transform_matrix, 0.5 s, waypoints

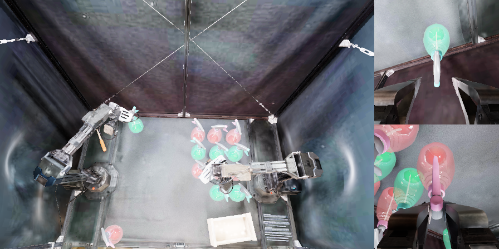R 45 -106 199, 28 28 -92, -71 71 0, 10. L 319 311 228, 38 -14 -92, 35 94 0, 50. Camera -229 8 1245, 44 -2 -90, 2 -100 3
right matrix: -0.647 -0.707 0.285 0.045 -0.649 0.707 0.280 -0.106 -0.399 -0.004 -0.917 0.199; gripper: 0.010
left matrix: -0.856 0.352 0.379 0.319 0.323 0.936 -0.139 0.311 -0.403 0.003 -0.915 0.228; gripper: 0.050

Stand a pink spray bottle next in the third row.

right matrix: -0.650 -0.707 0.279 0.045 -0.645 0.707 0.290 -0.104 -0.402 0.008 -0.916 0.187; gripper: 0.000
left matrix: -0.859 0.351 0.373 0.328 0.325 0.936 -0.135 0.307 -0.397 0.006 -0.918 0.202; gripper: 0.052
